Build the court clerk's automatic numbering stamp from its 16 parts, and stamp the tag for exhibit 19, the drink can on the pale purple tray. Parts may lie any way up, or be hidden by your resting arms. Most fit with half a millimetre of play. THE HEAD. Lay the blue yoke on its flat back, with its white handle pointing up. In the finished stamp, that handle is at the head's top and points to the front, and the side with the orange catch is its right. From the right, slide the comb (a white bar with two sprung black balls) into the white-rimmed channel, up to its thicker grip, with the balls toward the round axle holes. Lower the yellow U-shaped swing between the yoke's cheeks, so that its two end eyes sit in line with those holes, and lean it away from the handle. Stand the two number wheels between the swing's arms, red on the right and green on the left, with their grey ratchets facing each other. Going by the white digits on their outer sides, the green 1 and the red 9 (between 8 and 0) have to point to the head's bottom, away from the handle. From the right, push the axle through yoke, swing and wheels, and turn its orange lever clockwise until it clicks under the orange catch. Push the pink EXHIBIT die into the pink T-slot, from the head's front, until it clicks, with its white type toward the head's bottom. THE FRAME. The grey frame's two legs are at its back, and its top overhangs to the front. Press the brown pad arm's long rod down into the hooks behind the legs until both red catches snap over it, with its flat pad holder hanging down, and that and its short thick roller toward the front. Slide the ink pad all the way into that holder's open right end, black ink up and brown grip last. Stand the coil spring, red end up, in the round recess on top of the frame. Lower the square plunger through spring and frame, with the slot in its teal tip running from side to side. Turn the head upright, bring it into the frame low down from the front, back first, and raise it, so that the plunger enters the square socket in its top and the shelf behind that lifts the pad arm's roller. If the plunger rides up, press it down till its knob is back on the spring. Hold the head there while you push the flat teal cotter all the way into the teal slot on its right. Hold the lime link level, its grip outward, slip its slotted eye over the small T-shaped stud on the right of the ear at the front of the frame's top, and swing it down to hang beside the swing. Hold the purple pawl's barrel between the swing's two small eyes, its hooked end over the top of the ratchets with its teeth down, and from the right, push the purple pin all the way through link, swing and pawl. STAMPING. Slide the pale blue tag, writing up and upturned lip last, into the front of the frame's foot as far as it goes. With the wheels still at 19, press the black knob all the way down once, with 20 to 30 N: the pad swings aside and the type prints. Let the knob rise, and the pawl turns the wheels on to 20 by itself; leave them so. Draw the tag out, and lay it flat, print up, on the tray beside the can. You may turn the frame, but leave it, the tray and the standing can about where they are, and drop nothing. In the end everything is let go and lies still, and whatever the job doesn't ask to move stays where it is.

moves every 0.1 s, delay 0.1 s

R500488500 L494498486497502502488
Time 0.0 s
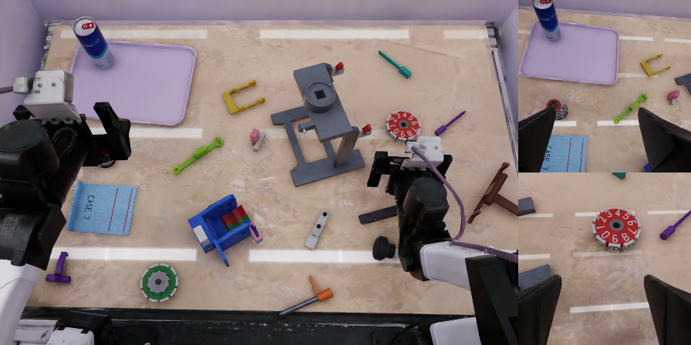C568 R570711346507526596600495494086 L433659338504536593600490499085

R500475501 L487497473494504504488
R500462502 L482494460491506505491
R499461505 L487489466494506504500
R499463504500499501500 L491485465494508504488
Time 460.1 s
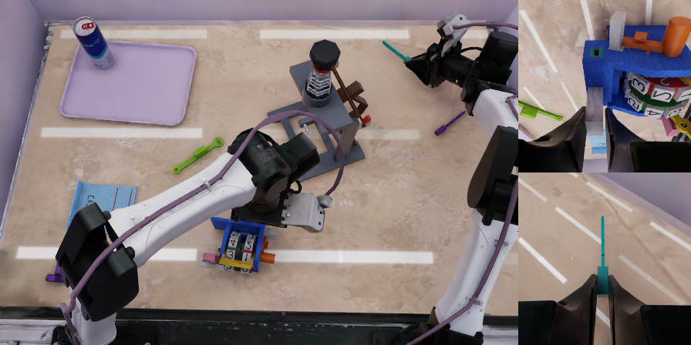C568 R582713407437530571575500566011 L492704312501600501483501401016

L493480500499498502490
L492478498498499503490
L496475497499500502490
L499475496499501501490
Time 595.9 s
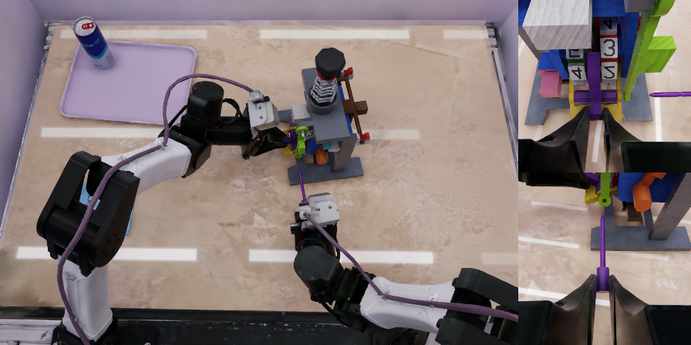C568 R520710318487524596599496515013 L512708353595528514514503401012

hold
R498499503499499500490
R497499506499498501490
R496498506
R495496507
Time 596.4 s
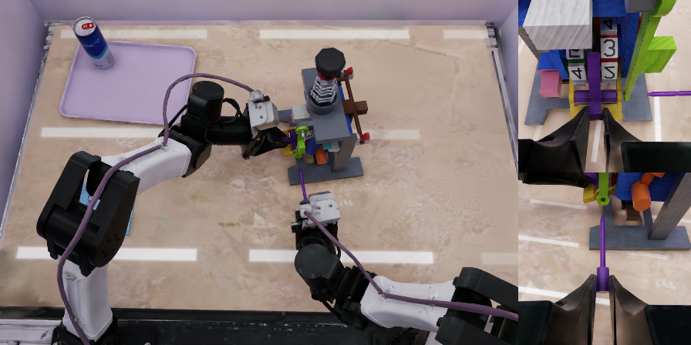C568 R521710319487526596599496515013 L512708353595528514514503401012

R494495508
R494496507
R496495508
R497495508501500501490
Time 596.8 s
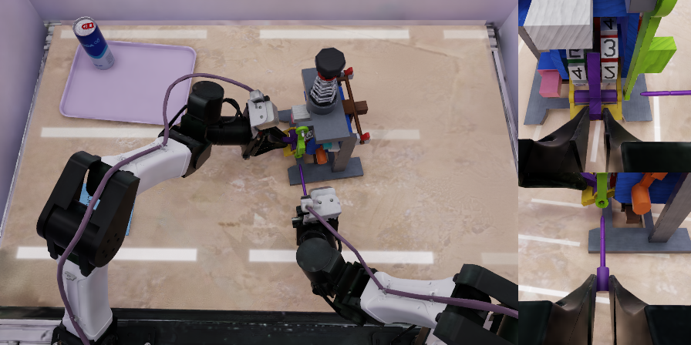C568 R521711321486527595599497515013 L512708353595528514514502401012

R498493509
R497493507
R496494504
R495494502
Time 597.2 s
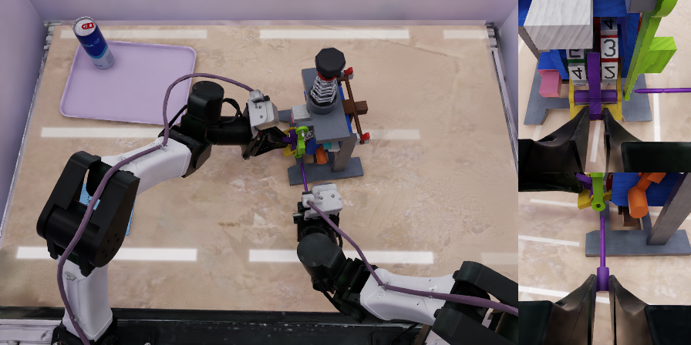C568 R522711322487527595599498514013 L512708353595528514514502401012

R495494502
R496494502
R497496502
R498497501
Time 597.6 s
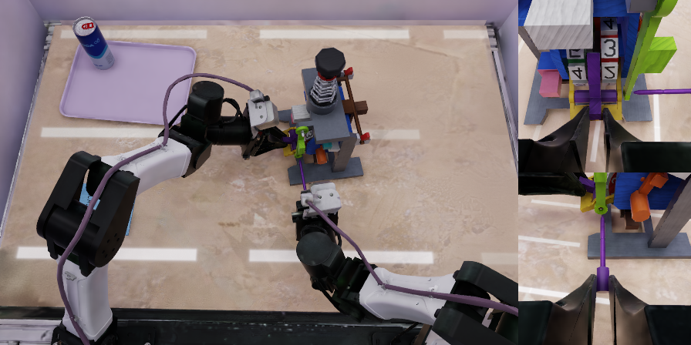C568 R521710323486526596599497515013 L512708353595528514514502401012

R498498501
R499498501
hold
hold
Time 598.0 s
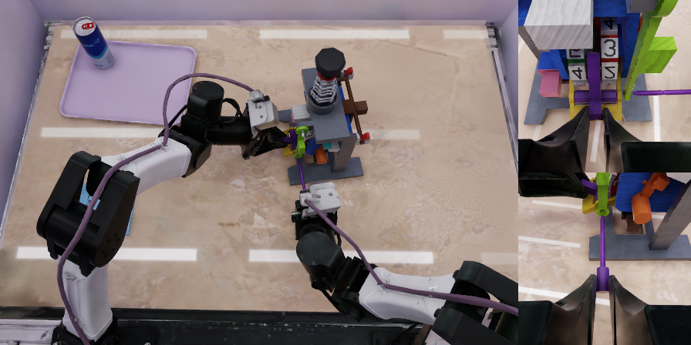C568 R520709323486526596599497515013 L512708353595528514514502401012

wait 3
R499500502500500501490
R497499504500500502490
R497499506
R497499507
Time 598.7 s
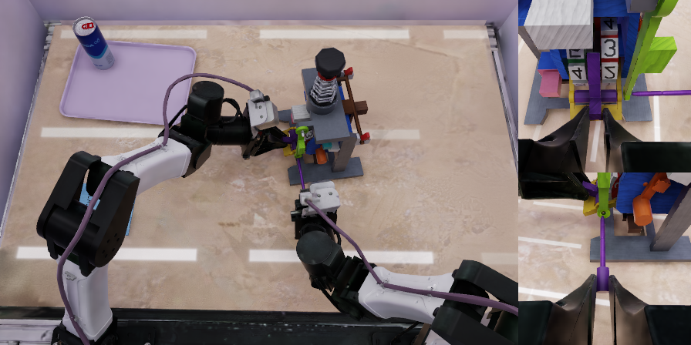C568 R520709324486525596599498515013 L512708353595528514514502401012

R499500506
R501501506499501501490
R501501504
R500501502
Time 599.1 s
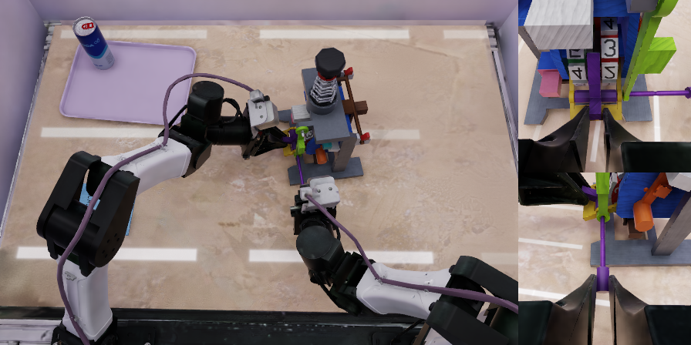C568 R520709326486525596599500514013 L512708353595528514514502401012

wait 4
R499501499500499500490
R497501499
R497501499
R497501499
R497500502500498500490
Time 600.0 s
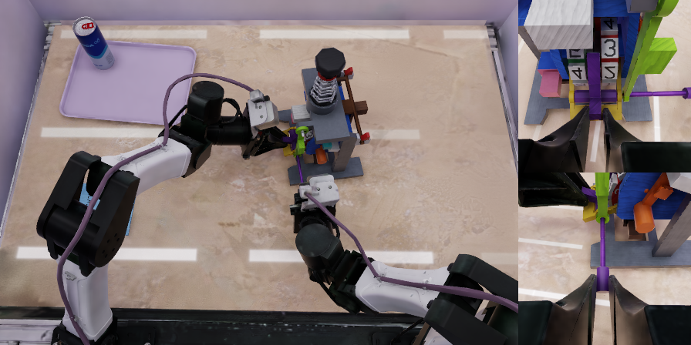C568 R519709326486525596599499515013 L512708353595528514514502401012

R498499505
R498499505
R499499507
R498499507
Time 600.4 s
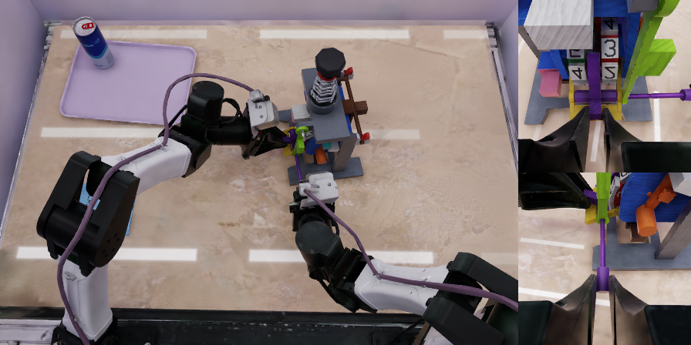C568 R519709327485526595599500515013 L512708353595528514514502401012

R499500508
R500500508501500499490
R501500507
R501500505 L500501498
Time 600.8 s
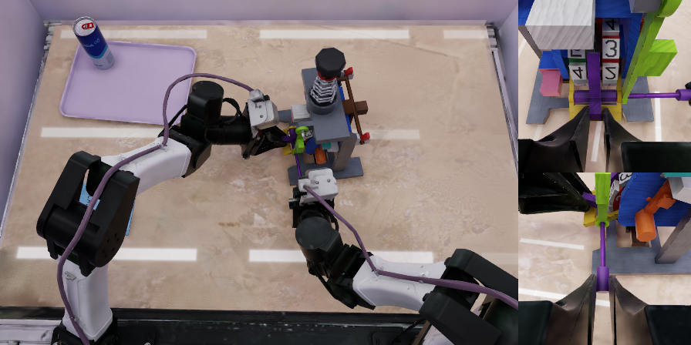C568 R519709329485525596599500515013 L512708353595528515515503401012

R502500503
R502500502 L500501498
R501500502
R501500502
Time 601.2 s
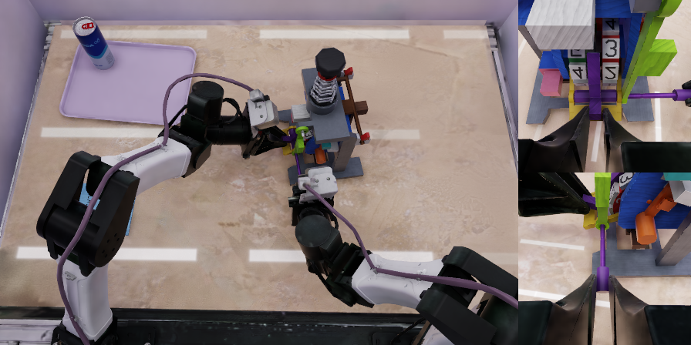C568 R519709330485525596599500515013 L512708353595528515515503401012

hold
hold
hold
hold
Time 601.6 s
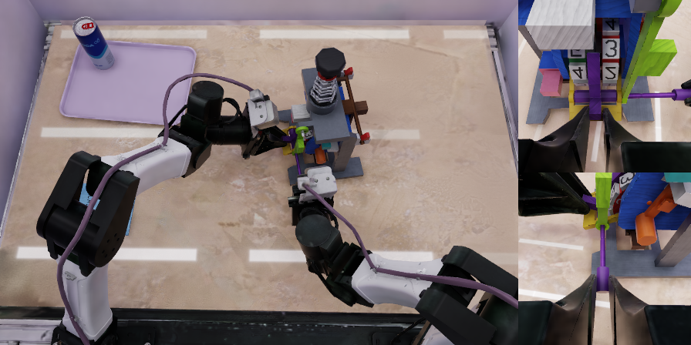C568 R519709330485525596599499516013 L512708353595528515515503401012

hold
L500501498
hold
R499499500500502502490 L498501500500499505490
R497497499501503503490 L496500501500497510490
R496498499501503503490 L498498500499498512490
R496499499501503502490 L499496499498498513490
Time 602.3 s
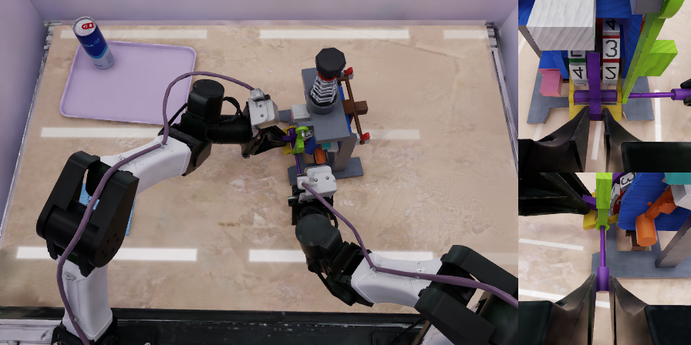C568 R518709331485525596599499515013 L512708353594532515515502401012

R497499498501503503490 L501498498499499509490
R498499498501503502490 L502501498499500505490
R500500500500502502490 L502502498500500503514
R500500502500501501490 L502501498500499503510
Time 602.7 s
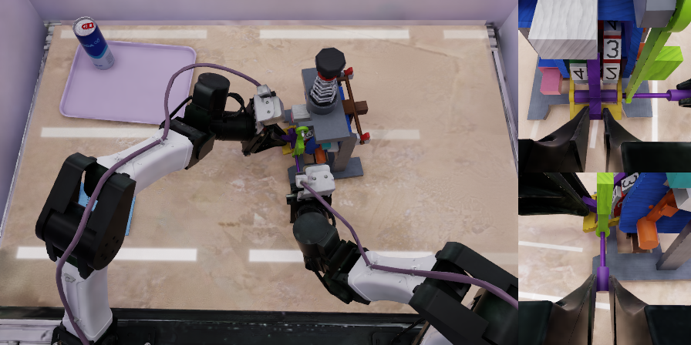C568 R518709331486524596599500514013 L512708353592536514514501401012

R500500502 L502501498500499503508
R500500501 L503497503503499501500
R499500501 L503494505505499500500
L503494505505499500500
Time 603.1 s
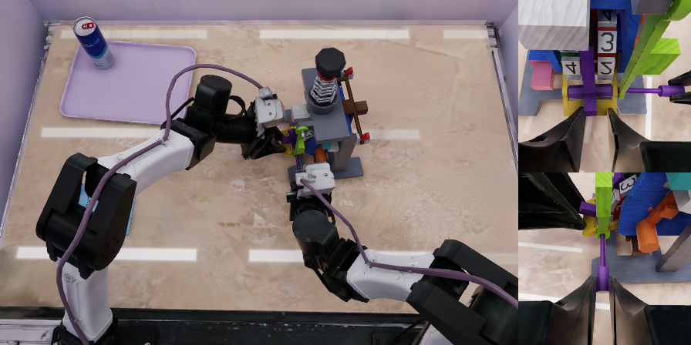C568 R518709332487524596599500514013 L511709352591539512514498401021

L503494504505500500500
R499500498 L503493504504500499500
R499500497 L502493503504500499500
R500500497 L502493503503500499500
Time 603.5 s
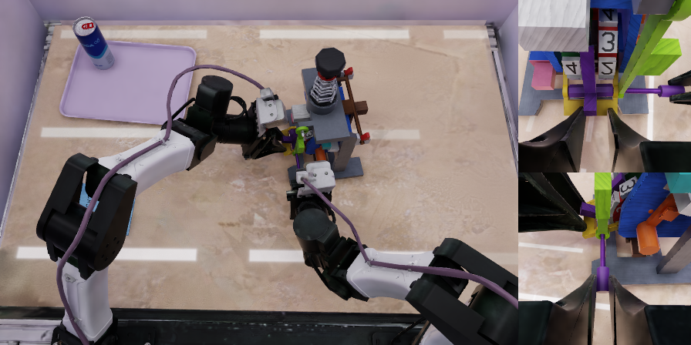C568 R518709333487524596599500513013 L512710352591540513515499401021

R500500497 L502493503503500499500
R500500497 L501493503
R500500498 L501494503
L501494503
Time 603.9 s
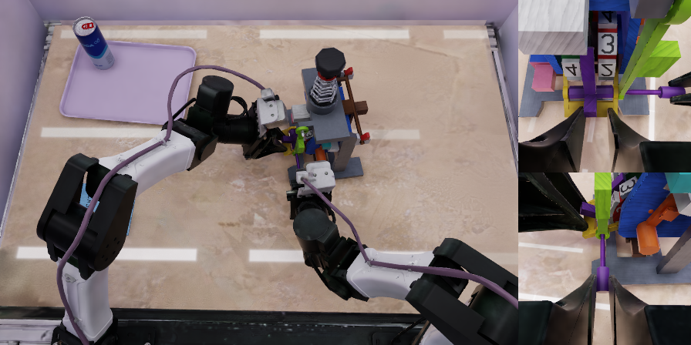C568 R518709333487524596599500513013 L512709352591540513514500401021

L500494503
L500494503
L500495502
L500495502
L500495502
L500495502
L500496502
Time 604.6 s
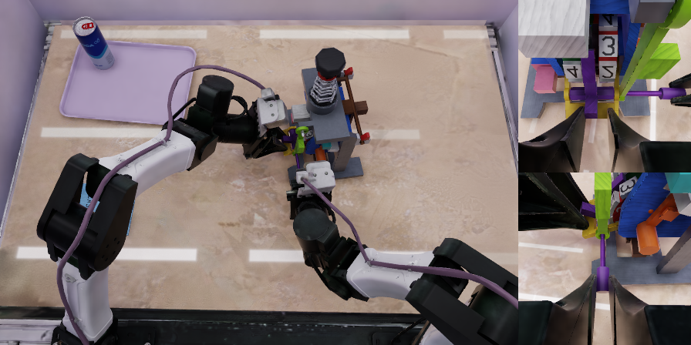C568 R518709333487524596599500513013 L512709352591539514514501401021

L499497501
hold
hold
hold
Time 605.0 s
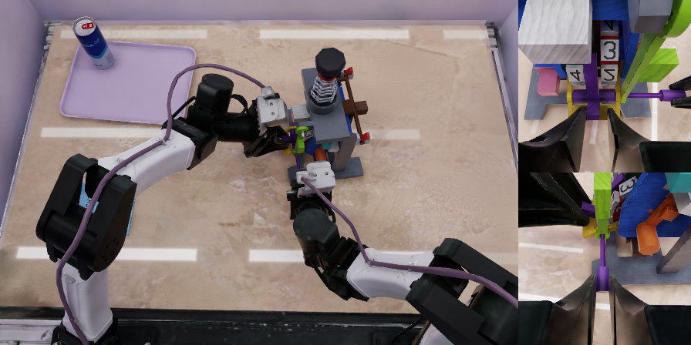C568 R518709333487524596599501513013 L512708353591539514514502401021

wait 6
L496505496498500501500
L492507494497500502500
L486506492497500502522
L481505489496501501522
